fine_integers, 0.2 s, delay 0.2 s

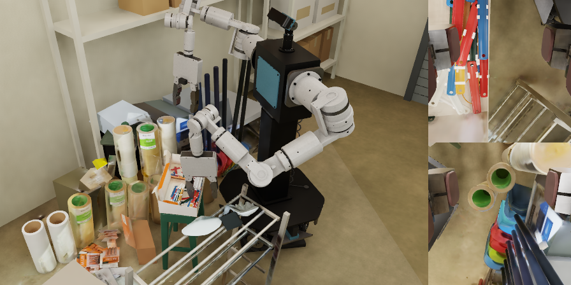R 377 -329 717, 10 0 -99, 52 -85 5, 101. L 427 95 469, -12 -16 -98, -88 47 3, 102. Camera 882 1464 1756, -29 -77 -56, -94 35 0
37738,-32880,71652,29900,8498,1491,10100,42715,9474,46898,15289,-25279,1110,10156

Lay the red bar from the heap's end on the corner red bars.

37754,-32914,71641,29891,8517,1490,10080,42172,10129,46779,15154,-24834,1130,10159
